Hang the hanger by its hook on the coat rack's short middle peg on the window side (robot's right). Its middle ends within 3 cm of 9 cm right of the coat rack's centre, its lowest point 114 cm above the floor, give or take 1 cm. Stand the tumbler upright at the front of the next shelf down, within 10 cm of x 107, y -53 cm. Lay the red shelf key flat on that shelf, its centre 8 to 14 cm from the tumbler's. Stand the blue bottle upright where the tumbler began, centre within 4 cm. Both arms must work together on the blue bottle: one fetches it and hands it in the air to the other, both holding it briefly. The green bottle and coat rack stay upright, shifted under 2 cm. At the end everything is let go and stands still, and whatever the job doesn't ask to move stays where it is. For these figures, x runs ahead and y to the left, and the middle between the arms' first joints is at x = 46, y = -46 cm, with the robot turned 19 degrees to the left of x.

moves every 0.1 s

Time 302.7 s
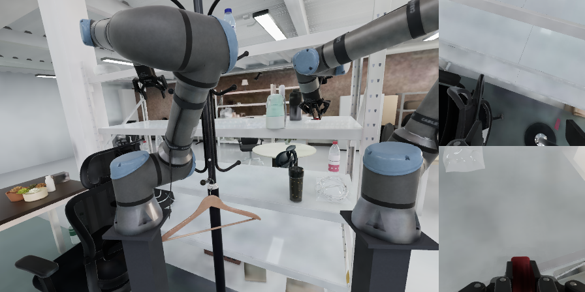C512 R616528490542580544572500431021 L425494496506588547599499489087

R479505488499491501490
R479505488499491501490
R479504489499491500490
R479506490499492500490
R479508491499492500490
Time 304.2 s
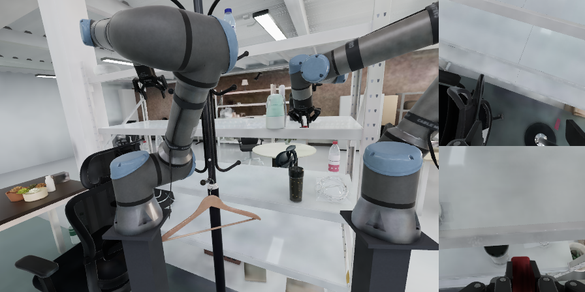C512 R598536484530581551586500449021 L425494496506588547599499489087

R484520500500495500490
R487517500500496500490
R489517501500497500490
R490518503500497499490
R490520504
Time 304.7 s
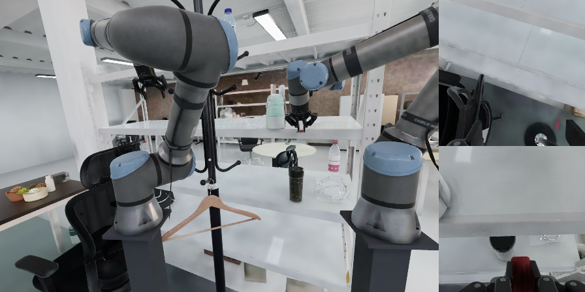C512 R595540484527581552588501453021 L425494496506588547599499489087

R490522504500497499490
R490522505
R490523505501497499490
R490523505
R492519504
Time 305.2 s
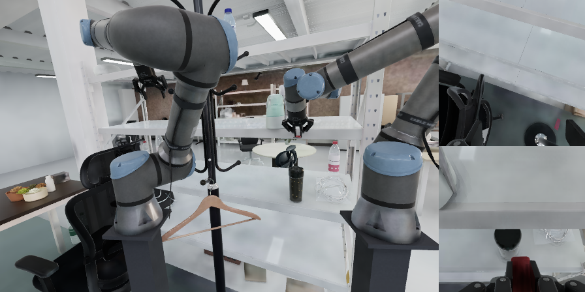C512 R591547486526581553589500455021 L425494496506588547599499489087

R492519504
R493519505500498500490
R493521506
R492522506501498499490
R493523506
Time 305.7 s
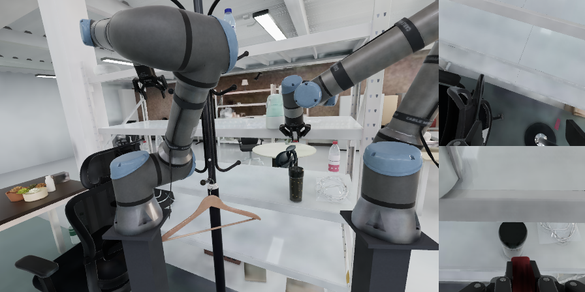C512 R589553487526580554590500457021 L425494496506588547599499489087

R493523506
R492523507501498499490
R493523507
R493523507
R493523507
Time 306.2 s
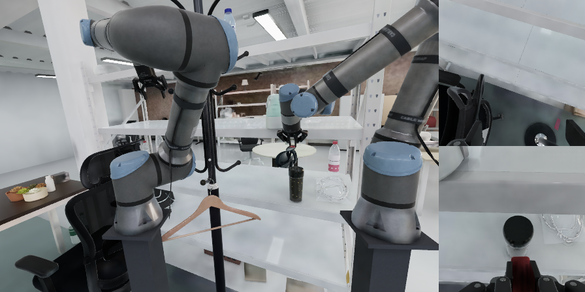C512 R586559489525580555591500458021 L425494496506588547599499489087

R494523507
R494523507501499499490
R494523508
R494524508
R494524508
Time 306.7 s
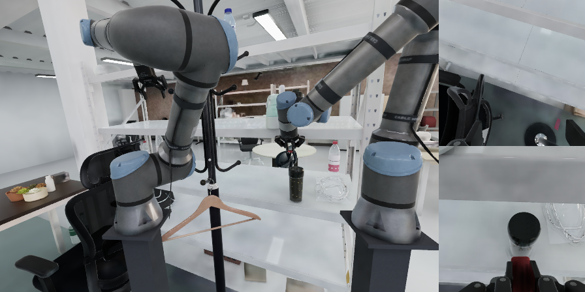C512 R584566492525579556591500459021 L425494496506588547599499489087

R494523507501499499490
R495523508
R495523508
R495523508
R496523509501499499490
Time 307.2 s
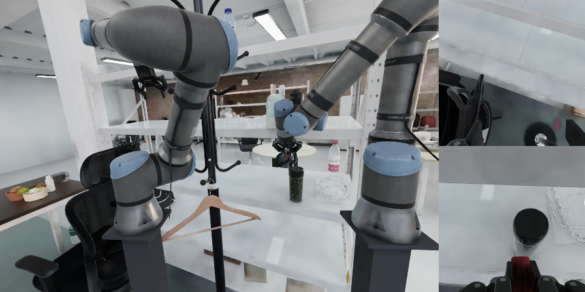C512 R582572494525579557592500460021 L425494496506588547599499489087

R496523509
R496523509
R496524509
R496523508
R496523509
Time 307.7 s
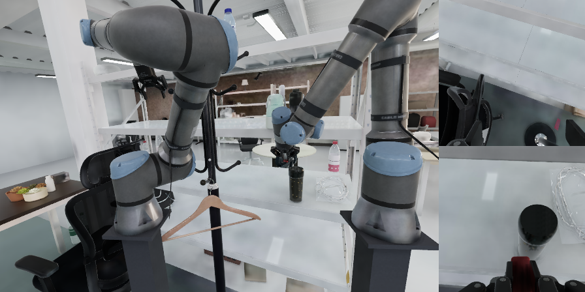C512 R580579497525578558592500460021 L425494496506588547599499489087

R496522509
R496522510501500499490
R497523510
R497523510
R497523510
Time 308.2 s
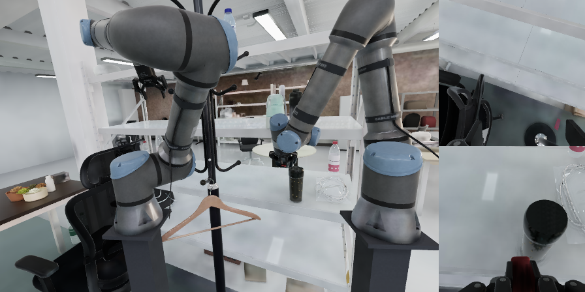C512 R579586499525577558592500461021 L425494496506588547599499489087

R497523511
R497522510501500500490
R497522511
R498522511
R498522511501500499490
